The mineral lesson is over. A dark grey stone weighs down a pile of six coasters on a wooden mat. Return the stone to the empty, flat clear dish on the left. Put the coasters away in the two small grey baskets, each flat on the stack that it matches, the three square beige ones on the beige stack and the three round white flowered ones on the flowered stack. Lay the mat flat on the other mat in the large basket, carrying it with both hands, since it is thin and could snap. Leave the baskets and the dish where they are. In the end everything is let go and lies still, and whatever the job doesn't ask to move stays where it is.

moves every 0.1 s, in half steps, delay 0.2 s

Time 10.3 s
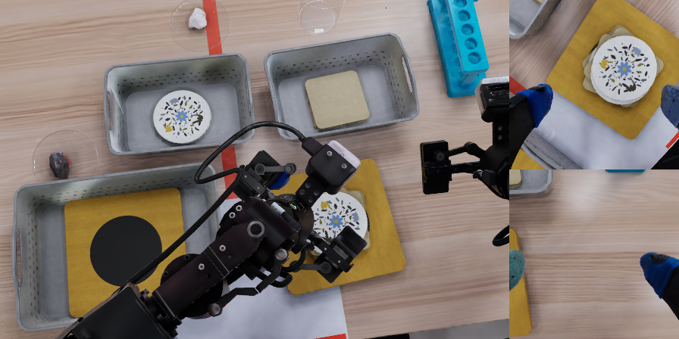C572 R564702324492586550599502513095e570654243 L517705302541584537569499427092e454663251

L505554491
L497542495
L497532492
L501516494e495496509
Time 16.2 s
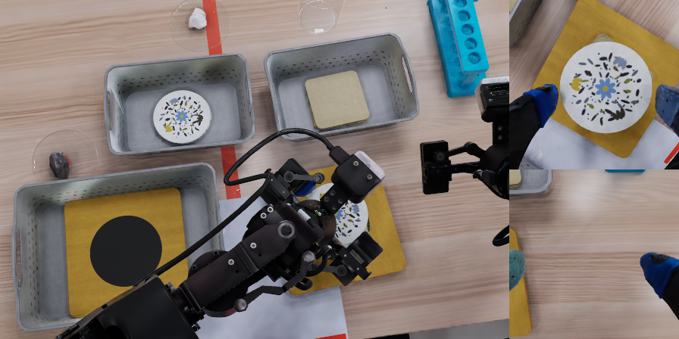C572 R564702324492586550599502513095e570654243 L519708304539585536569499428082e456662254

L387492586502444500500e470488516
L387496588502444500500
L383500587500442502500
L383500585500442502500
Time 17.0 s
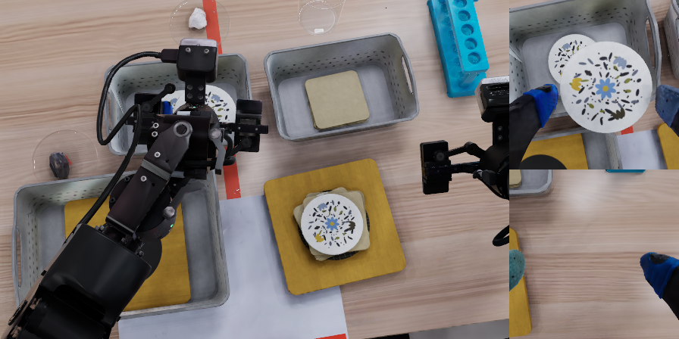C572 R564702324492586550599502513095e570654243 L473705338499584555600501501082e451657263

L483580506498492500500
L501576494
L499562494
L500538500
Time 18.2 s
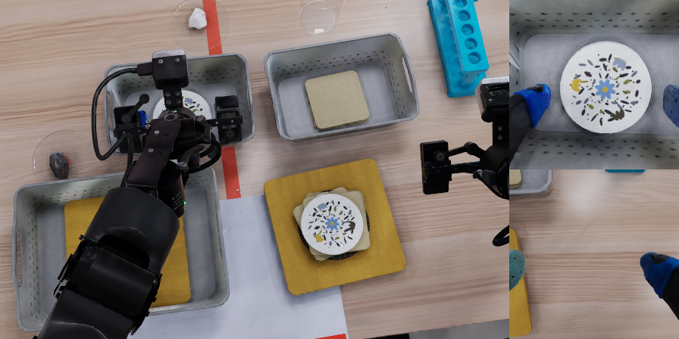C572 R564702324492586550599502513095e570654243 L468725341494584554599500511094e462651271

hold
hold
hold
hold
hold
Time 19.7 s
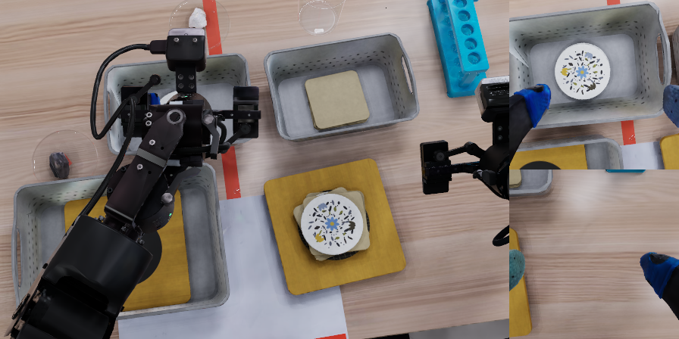C572 R564702324492586550599502513095e570654243 L480702334507583555599499489094e450657261

L603508409498556502500
L599506413500554502500
L597506412500552502500
L590508417498548502500
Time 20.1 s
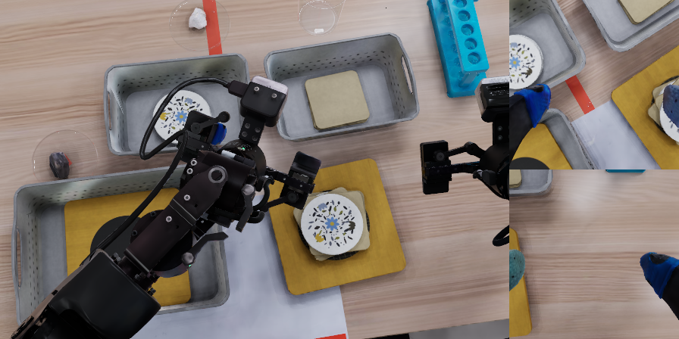C572 R564702324492586550599502513095e570654243 L498703320524583549590500456094e450660257

L585508425498544500500
L560530446498532502500
L540550461498522502500
L513560478497510504500
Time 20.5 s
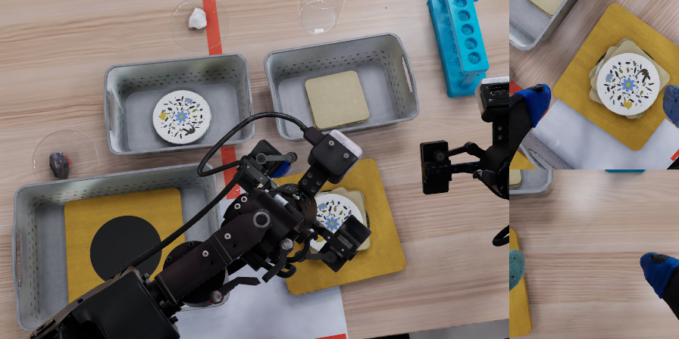C572 R564702324492586550599502513095e570654243 L517705305540583538569500428094e453661255

L500558486
L497542492
L499530492
L501516494
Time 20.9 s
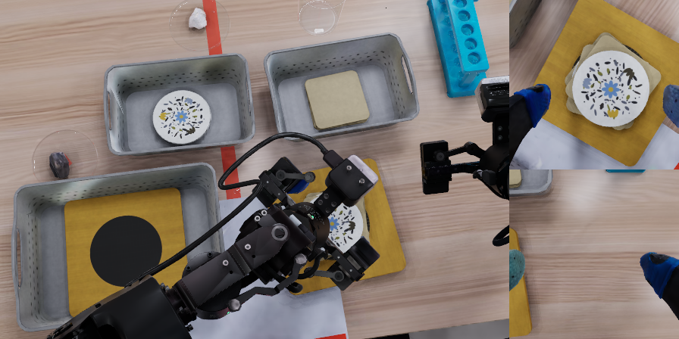C572 R564702324492586550599502513095e570654243 L518714303541584536566500425094e455662254

L501508492
L499506492
L499506492
L499506492
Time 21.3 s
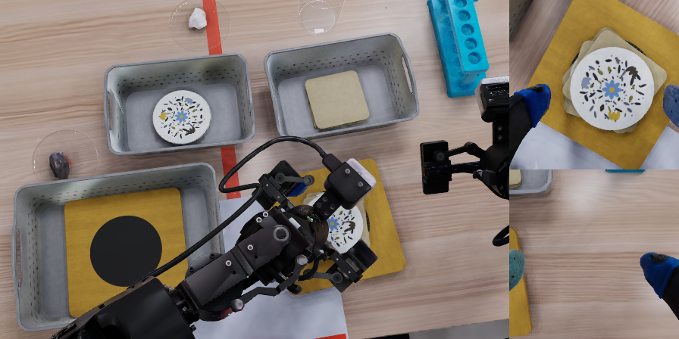C572 R564702324492586550599502513095e570654243 L518716303541584536566500425094e456662254

L499504494
L499504496
hold
hold
hold
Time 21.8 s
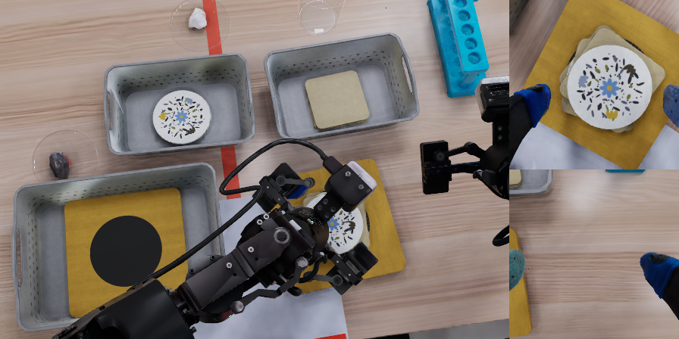C572 R564702324492586550599502513095e570654243 L519716302541584536566500425094e456662254

hold
L503508496
L505514495
L503516494
L504512499
L502506500500500500495
L502502498500500500495
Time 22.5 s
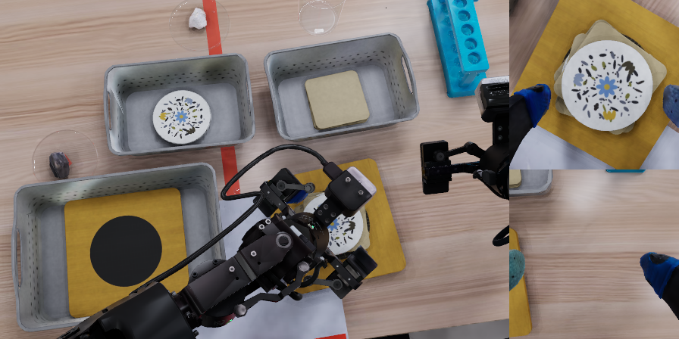C572 R564702324492586550599502513095e570654243 L519719302540584536566500425094e457662253

L502500498500500500492
L502500498500500500492
L502500500500500500492
L500500500500500500492
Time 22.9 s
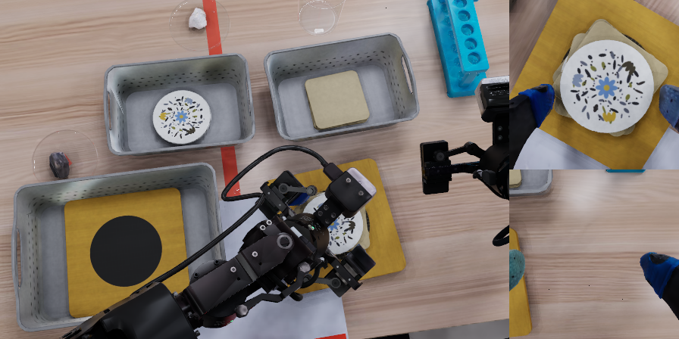C572 R564702324492586550599502513095e570654243 L519719301540584536566500425084e457662253

L500500500500500500492
L500500500500500500495
L500500500500500500495
L500500500500500500506
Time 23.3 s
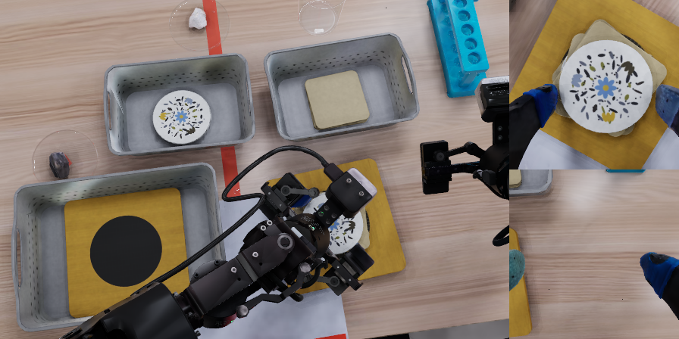C572 R564702324492586550599502513095e570654243 L519719301540584536566500425082e457662253

hold
hold
hold
L500488500
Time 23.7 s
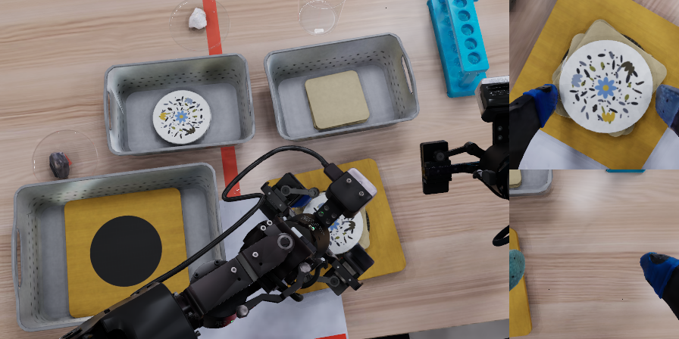C572 R564702324492586550599502513095e570654243 L519719301540584536566500425082e457662253

L500474500
L497444506500498498500
L490426511500494498500
L458430545502476498500
L424442572504460499500
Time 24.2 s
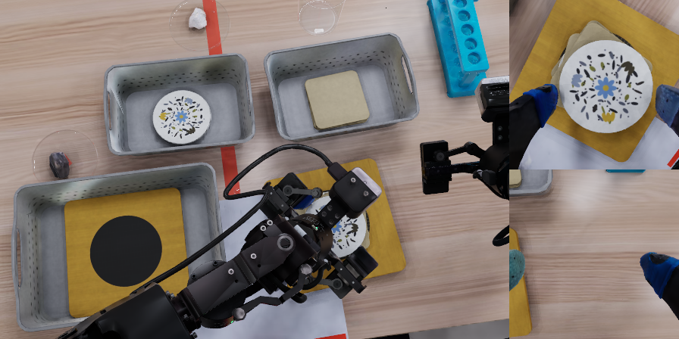C572 R564702324492586550599502513095e570654243 L519711300540585534566499425082e455662253

L393470590504446501500
L388486594502442500500
L386494594502442500500
L380496595502442500500
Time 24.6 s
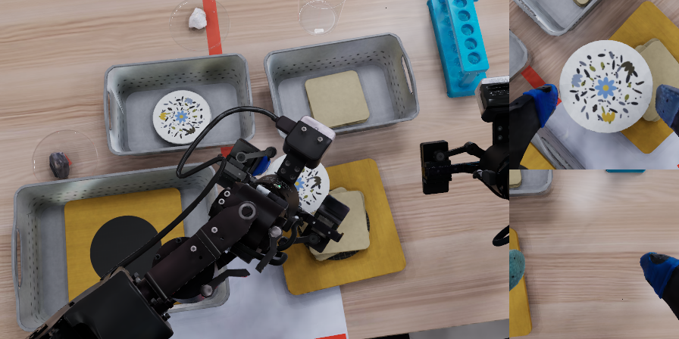C572 R564702324492586550599502513095e570654243 L502704315526585546587499451082e450661255

L382496593502442500500
L382494593502440500500
L400514581502448500500
L420532570502458500500
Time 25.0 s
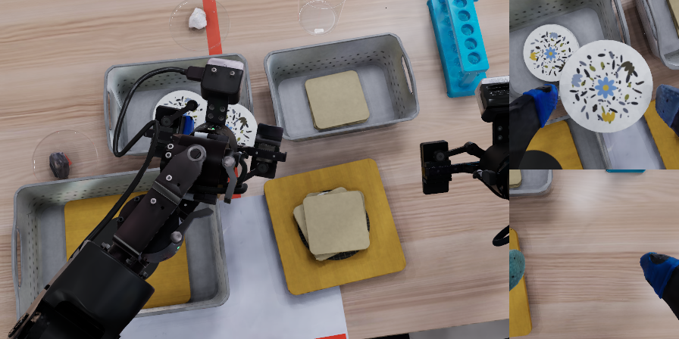C572 R564702324492586550599502513095e570654243 L478705332504585553600501491082e450658260

L455560536498476500500
L480572515498490500500
L498568502
L498556500
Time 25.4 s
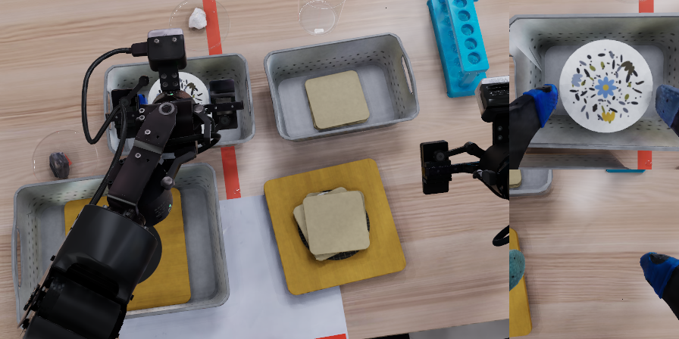C572 R564702324492586550599502513095e570654243 L468714341494584554600501510082e454655266

L495534503
L497522504
L497506506502498498514
L499498504500498498513
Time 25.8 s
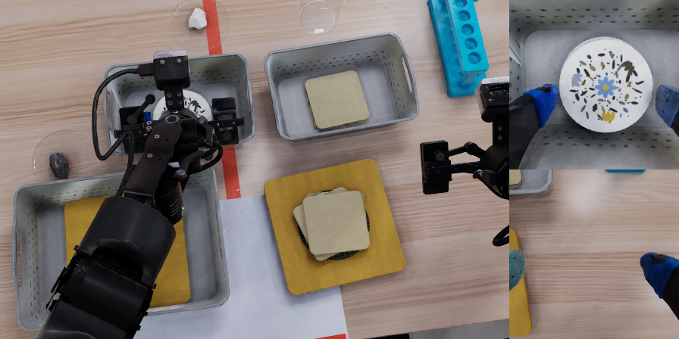C572 R564702324492586550599502513095e570654243 L468725341494584554599501510082e460653269

L499496504500498498508
L497498504
hold
L499496504
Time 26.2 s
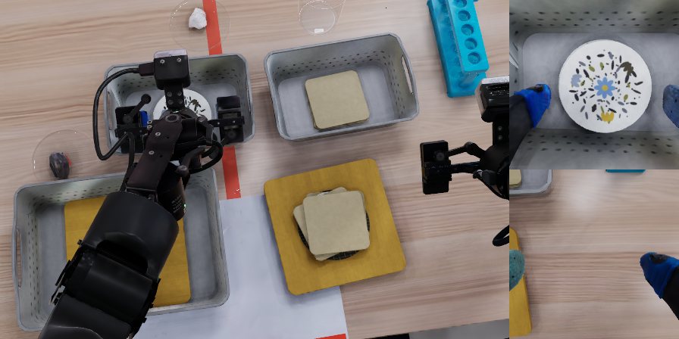C572 R564702324492586550599502513095e570654243 L468725341494584553599501510094e461652270

L501494506
L501496504
hold
hold
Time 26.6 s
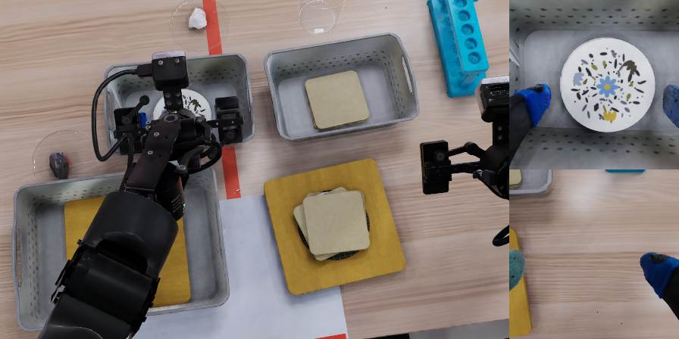C572 R564702324492586550599502513095e570654243 L468725341494584553599500511094e461652270

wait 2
R483500490 L502486500
R466500481 L500472500
R426500464 L496440499
R402500450 L491424491499502504500
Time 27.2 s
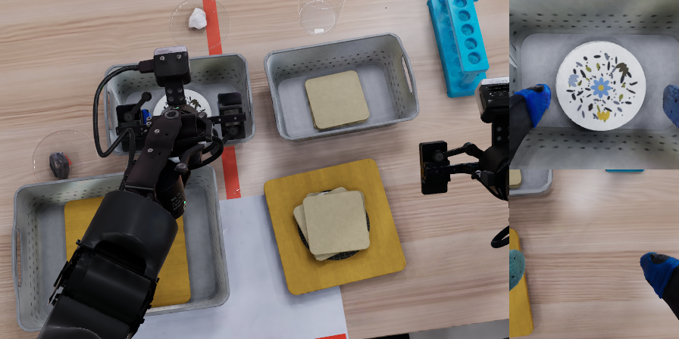C572 R562702323492586550599502512095e568655241 L469721342496584554599498511094e458653268

R381500441 L490416466504520503500
R377500437 L486422438504534501500
R383502442 L476464410500540502500
R394506447 L481492405500544500500
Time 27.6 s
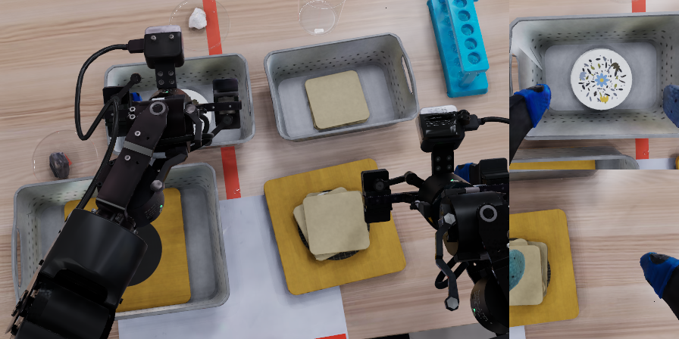C572 R545702314494587550599501511095e563657236 L467706338499584554600499503094e449656262

R425528461 L484506409498540500500
R447552471 L481506421498534502500
R480560483 L486502440500526502500
R496558487 L487504450500520502500
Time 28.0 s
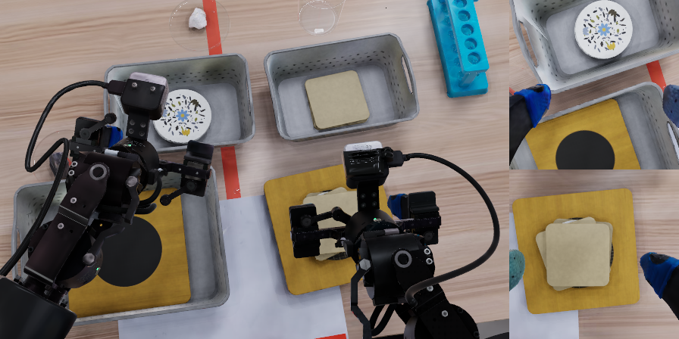C572 R526705305491586551599503513095e555660231 L463703321515584552597499474094e433657248

R501540494 L491504460500516500500
R499528496 L490504470500510502500
R498514498 L494504485
R498504500 L497504492
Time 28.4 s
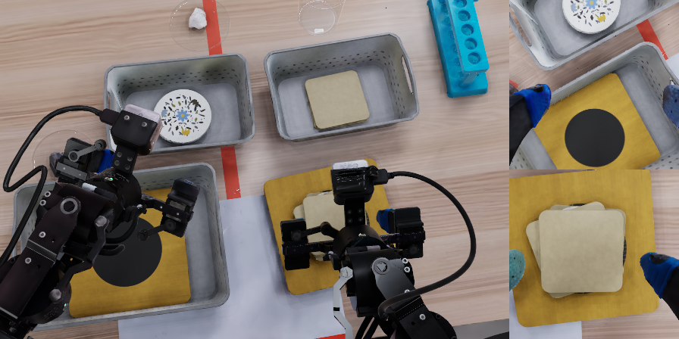C572 R525715304492586550599502512095e552661230 L461703312521584550592500460094e427655241

L497502495
L497504495
L497504495
L497504495
L499502496
hold
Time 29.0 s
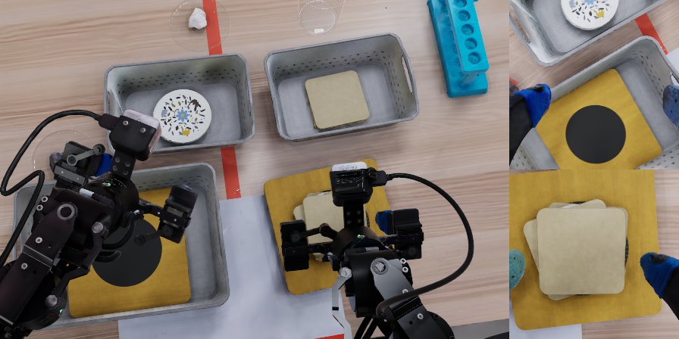C572 R525715304492586550599502512095e552661230 L461704312522584550592500460094e426655240

hold
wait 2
R498508500500498500500
R494518497
R497518495500498500500
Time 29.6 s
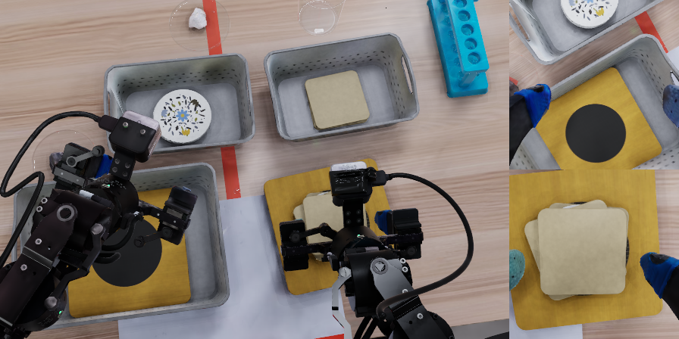C572 R525716304492586550599502512095e552661230 L461704311522584550592500460094e426655239

R497516495
R500508498500498498495
R500504498498500500495
R500500500500500500492
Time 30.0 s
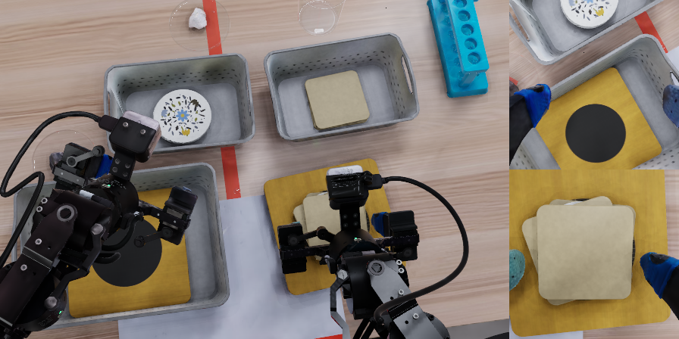C572 R524719303491586550599502514093e551661231 L461704311522584550591500460094e426655239

R500500500500500500492
R502502500500500500492
R502502500500500498492
R502502498498500498492
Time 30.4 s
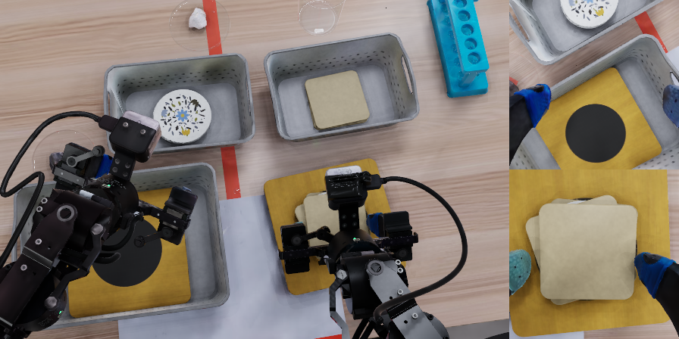C572 R524719304491586550599502514083e551661231 L461704311522584550591500460094e426655239

R501502496498500500492
R501502496498500500495
R502502498500500500495
R500502498500500500506
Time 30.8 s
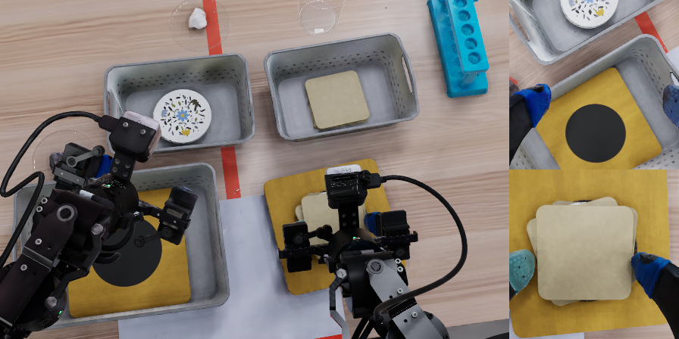C572 R524718304491586550599502514080e551661231 L461704311522584550591500460094e426655239

hold
hold
hold
R500488498
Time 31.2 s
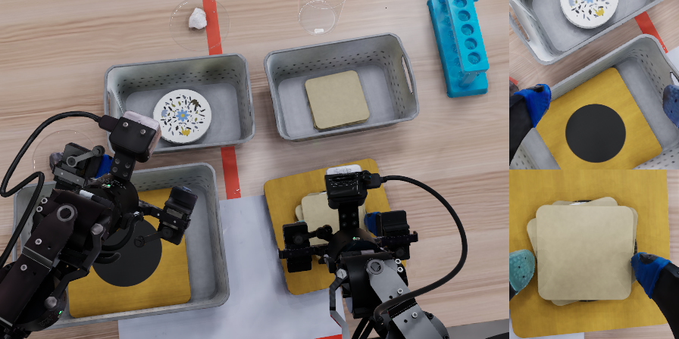C572 R524718304491586550599502514080e551661231 L461704311522584550591500460094e426655239

R502476498
R499446504
R500418516
R500416563508496501500
R502426601506494501500
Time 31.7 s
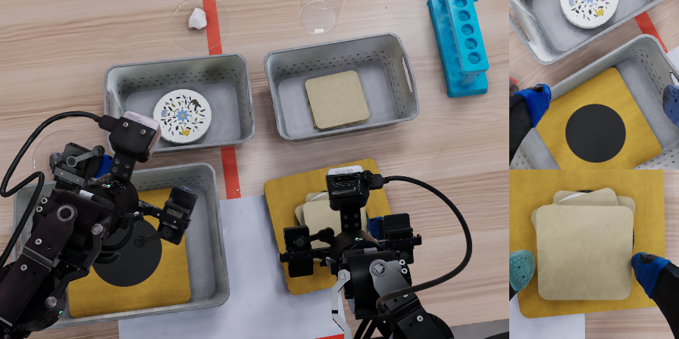C572 R524713302491588546599502514080e552661232 L461704311522584550591500460094e426655239

R509448641510494501500
R510476649508494501500
R514492647504496499500
R508492646504496501500
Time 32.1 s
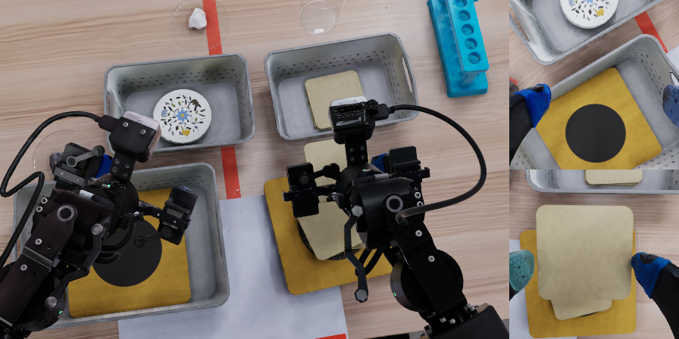C572 R525703325489587548598502519080e550662249 L461704311522584550591500460094e426655239

R507514624504496503500
R507540600502496502500
R505568551
R502574518
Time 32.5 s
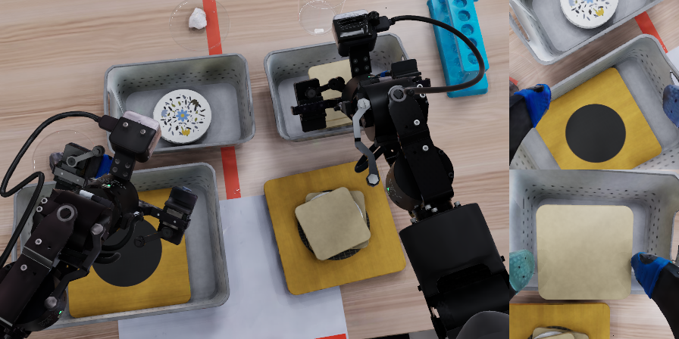C572 R526705347487586549597501523080e545659267 L461704311522584550591500460094e426655239

R498568502
R498556500
R499532508
R497518508
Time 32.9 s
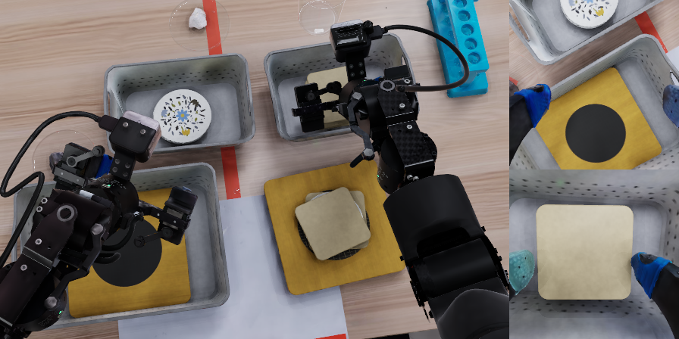C572 R527721351486587547597503523080e540656275 L461704311522584550591500460094e426655239

R499504508502500498515
R497496508502500498515
R495494507504498501509
R495492507
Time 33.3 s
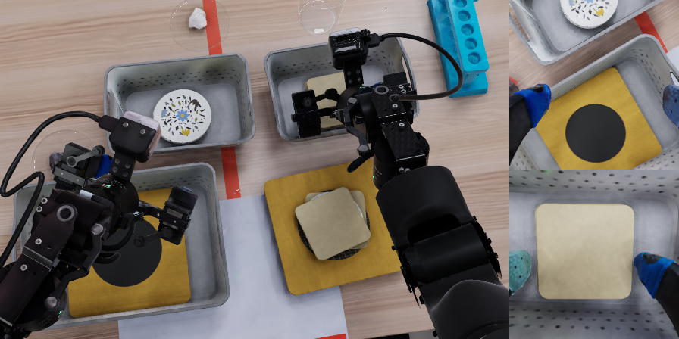C572 R527724351487587547597502523089e539655277 L461704311522584550591500460094e426655239

R499492508
R499494508
R497494506
R499494506
R499496504
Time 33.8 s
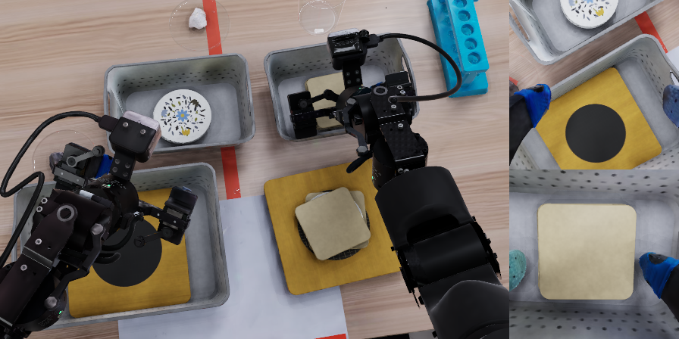C572 R527724351487587548597502523093e538655277 L461704311522584550591500460094e426655239

hold
hold
R500484500
R500468500
R500434502
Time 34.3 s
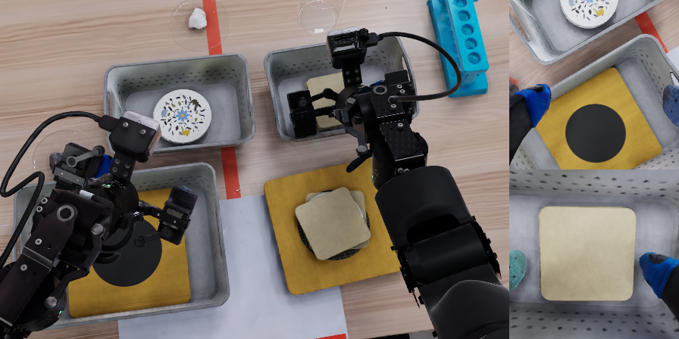C572 R526723351486587548597502524093e539655277 L461704311522584550591500460094e426655239

R500408498
R496402467504496503500
R491412430504492503500
R491458390502488502500
